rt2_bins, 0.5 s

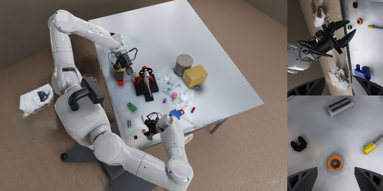R 259 -129 49, -26 44 -86, 86 51 0, 47. L 333 114 266, -10 -86 -50, 29 45 -84, 42. Camera -6 -449 1199, 30 41 -86, 81 -59 0

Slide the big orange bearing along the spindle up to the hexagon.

0 125 133 119 128 128 128 120 128 128 128 128 128 128 133
